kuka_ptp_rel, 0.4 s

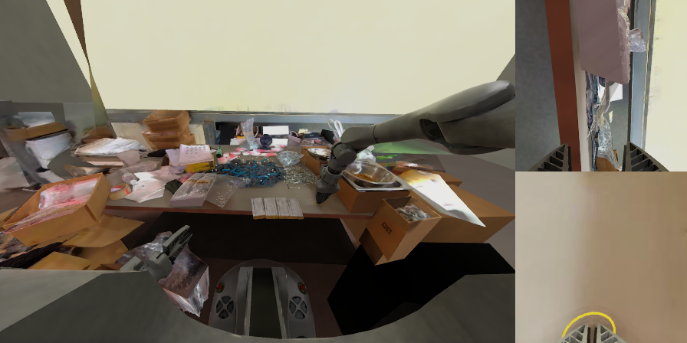R joints 20 -37 -139 -65 145 -45 -22, 371 -318 16, 22 -2 -98, -5 -100 1, 3. L joints 114 -1 -43 -95 -77 59 -37, 159 323 30, 94 -33 0, 0 0 100, 38. Base. Camera -237 23 564, 86 0 -51, 0 -100 0

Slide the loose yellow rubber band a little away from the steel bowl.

R: PTP_REL {A1 1.16, A2 -1.93, A3 -0.33, A4 -4.02, A5 0.14, A6 1.71, A7 -1.55}
R: GRIP(4.0)
L: GRIP(39.5)
